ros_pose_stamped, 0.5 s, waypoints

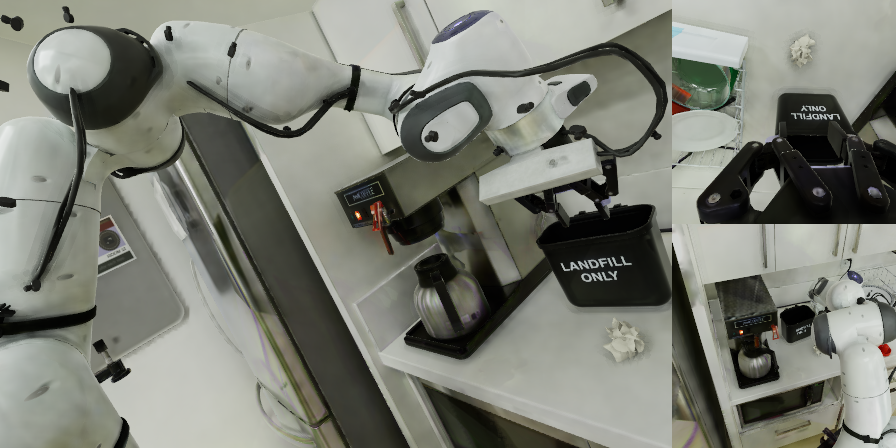R 575 -439 252, 40 -6 -91, 15 99 0, 49. Camera -43 -522 472, 75 65 -11, 54 -71 -45
pose: {position: {x: 0.5752, y: -0.4387, z: 0.2519}, orientation: {x: 0.074, y: 0.976, z: -0.016, w: 0.206}}
gripper: {position: 0.0493}

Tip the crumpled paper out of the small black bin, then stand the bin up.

finished: true
